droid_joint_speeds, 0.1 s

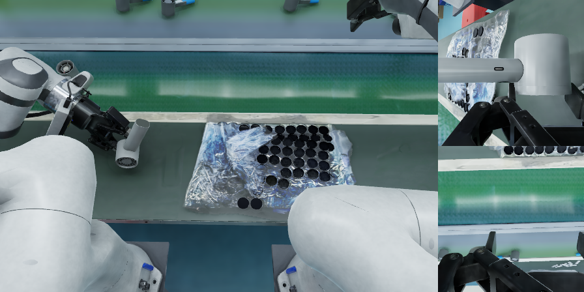R joints -4 -62 -8 -160 -2 126 -8, 347 -274 396, 47 2 -88, 2 100 3, 88. L joints -83 -47 117 -140 7 116 23, 312 241 68, -32 -76 -56, -7 61 -79, 58. Camera -123 -9 717, 56 2 -83, 2 -100 -1

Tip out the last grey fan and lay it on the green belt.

[0.00, 0.00, 0.00, 0.00, 0.00, 0.00, 0.00, 0.00, -0.33, -0.13, 0.28, 0.33, -0.15, -0.31, -0.50, 0.80]
